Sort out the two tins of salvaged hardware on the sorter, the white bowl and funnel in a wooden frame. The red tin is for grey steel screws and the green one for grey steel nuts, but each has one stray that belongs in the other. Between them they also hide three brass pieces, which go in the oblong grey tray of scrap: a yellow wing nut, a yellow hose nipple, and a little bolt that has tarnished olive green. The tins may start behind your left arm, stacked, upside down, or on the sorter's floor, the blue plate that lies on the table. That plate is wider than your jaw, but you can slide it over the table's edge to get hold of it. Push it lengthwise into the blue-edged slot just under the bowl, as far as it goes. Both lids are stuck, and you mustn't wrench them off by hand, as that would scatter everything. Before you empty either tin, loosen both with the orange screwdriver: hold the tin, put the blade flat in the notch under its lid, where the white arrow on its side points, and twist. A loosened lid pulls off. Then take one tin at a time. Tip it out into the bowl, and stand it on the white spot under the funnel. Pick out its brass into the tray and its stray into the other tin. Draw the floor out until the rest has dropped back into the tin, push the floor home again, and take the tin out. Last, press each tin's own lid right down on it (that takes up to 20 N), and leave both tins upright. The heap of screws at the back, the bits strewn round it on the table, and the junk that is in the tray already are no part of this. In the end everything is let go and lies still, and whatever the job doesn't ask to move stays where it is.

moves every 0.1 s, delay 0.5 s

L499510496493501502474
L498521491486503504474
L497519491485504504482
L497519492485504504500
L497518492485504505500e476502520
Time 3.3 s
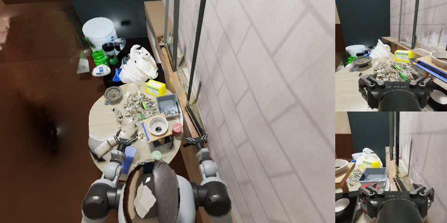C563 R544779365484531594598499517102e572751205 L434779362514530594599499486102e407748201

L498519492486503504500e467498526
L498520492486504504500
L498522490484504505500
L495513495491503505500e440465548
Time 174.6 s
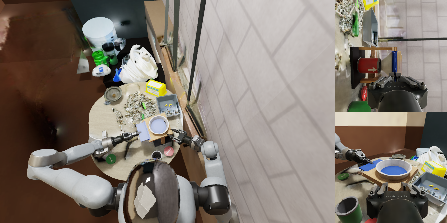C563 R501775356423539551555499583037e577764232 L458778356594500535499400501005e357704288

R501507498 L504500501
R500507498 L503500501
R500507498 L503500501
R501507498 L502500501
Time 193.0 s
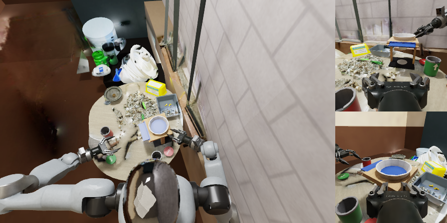C563 R501775356423539551555499583037e577764232 L421786342579535551554500416091e348682257

R501507498 L531509483
R500507498 L531508483499502499500
R500507498 L532508482499503499500
R501507498 L531508484499503500500
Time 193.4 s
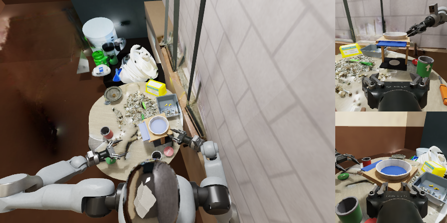C563 R501775356423539551555499583037e577764232 L433790336581534548551500414091e348685258

R501507498 L531508483499503500500
R500507498 L531507483
R500507498 L531508483499502499500
R501507498 L529507484499503499500e503521496
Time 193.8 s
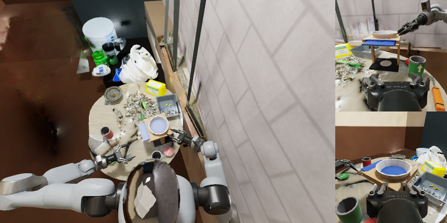C563 R501775356423539551555499583037e577764232 L444793330582534546549500413091e348690259

R501507498 L524506487e502519494
R500507498 L518504490
R500507498 L511502494
R501507498 L509502495500501500500
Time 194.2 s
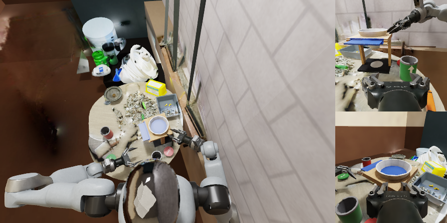C563 R501775356423539551555499583037e577764232 L458797324584535543546500411091e349697261

R501507498 L510503495
R500507498 L511502494
R500507498 L509502494499501499500
R501507498 L508502495
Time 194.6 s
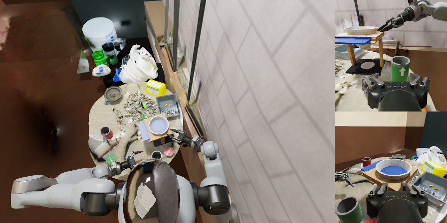C563 R501775356423539551555499583037e577764232 L467799319585534541544499410091e350703260

R501507498 L507503496
R500507498 L507504496500501501500
R500507498 L506503495
R501507498 L504500497
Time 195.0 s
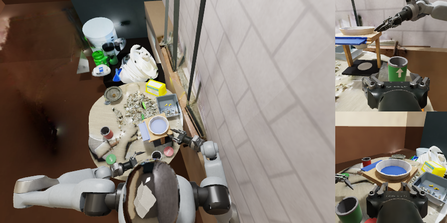C563 R501775356423539551555499583037e577764232 L470800318585534540543499410091e351706260

R501507498 L503500498
R500507498 L502501498
R500507498 L502501498
R501507498 L501501499
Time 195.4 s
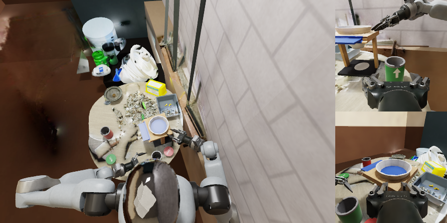C563 R501775356423539551555499583037e577764232 L473801317585535539542499409091e351707260

R501507498
R500507498
R500507498
R501507498
R501507498
R500507498
R500507498
R501507498
R501507498 L507507503
R500507498 L514513507
R500507498 L516511509
R501507498 L513508509
R501507498 L512505507
R500507498 L506502505
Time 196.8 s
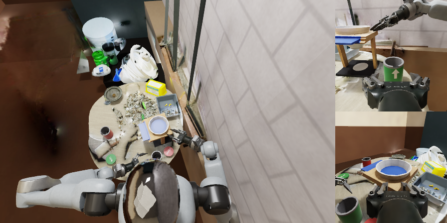C563 R501775356423539551555499583037e577764232 L474801316585535539542499409091e352709261

R500507498 L504502505
R501507498 L505503505
R501507498 L507502505
R500507498 L506502505
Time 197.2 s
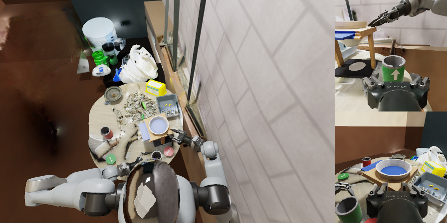C563 R501775356423539551555499583037e577764232 L480806319585535539542498409091e354717262

R500507498 L504502505
R501507498 L504502504
R501507498 L504502504
R500507498 L502501504501500500460
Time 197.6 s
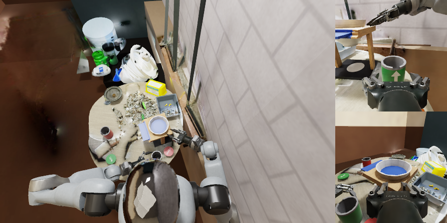C563 R501775356423539551555499583037e577764232 L483807320586535539542498409091e355720263

R500507498 L500500503501500500460
R501507498 L499499502500500500460
R501507498 L500499502500500500460
R500507498 L500499502501500500460
